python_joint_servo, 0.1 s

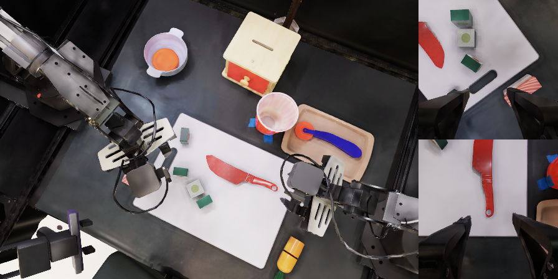R joints 1 -21 54 0 24 0, -13 -156 107, -1 53 -85, 100 4 1, 52. L joints -13 -7 35 -5 46 29, -83 140 112, -13 -27 -95, -78 62 -6, 48. Camera -118 -12 717, 21 10 -97, 42 -91 0
right.servo_j([0.019, -0.364, 0.947, 0.002, 0.417, -0.002])
right.gripper.move(0.052)
left.servo_j([-0.230, -0.130, 0.618, -0.089, 0.799, 0.509])
left.gripper.move(0.048)

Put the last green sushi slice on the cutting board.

finish()
